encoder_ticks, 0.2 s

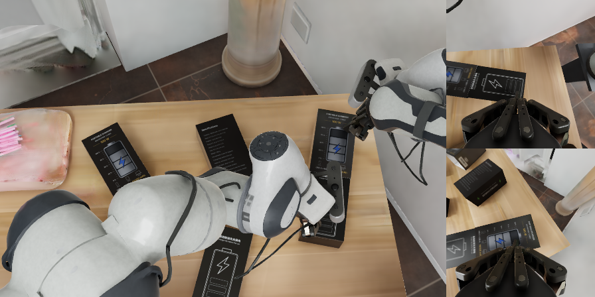R joints 124 -40 -131 -114 -11 143 -70, 627 -328 90, 12 38 -92, 90 -43 -5, 0. L joints -40 25 -11 -118 -27 152 66, 381 -221 98, -9 -36 -93, -100 6 7, 0. Camera -31 -9 1274, 46 -1 -89, -2 -100 0
3459,1589,561,754,1922,3678,1254,0,1591,2333,1918,705,1743,3783,2800,0

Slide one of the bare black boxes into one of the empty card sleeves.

3562,1517,512,914,1891,3601,1342,0,1556,2296,1922,648,1793,3816,2808,0
